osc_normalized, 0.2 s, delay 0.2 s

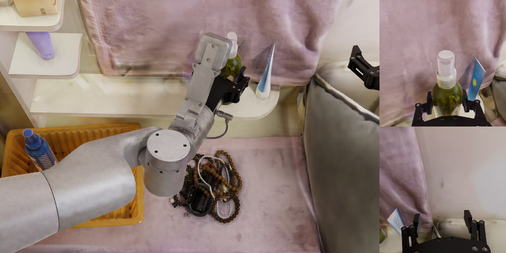R 570 -228 329, 96 12 -26, 13 -99 0, 71. L 619 -1 213, 88 -37 -31, -39 -92 0, 47. Camera 120 56 894, 49 1 -87, 2 -100 0

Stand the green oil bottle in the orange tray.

[0.000, 0.000, 0.000, 0.000, 0.000, 0.000, -1.00, -0.099, 0.139, 0.009, 0.000, 0.000, 0.000, 0.95]
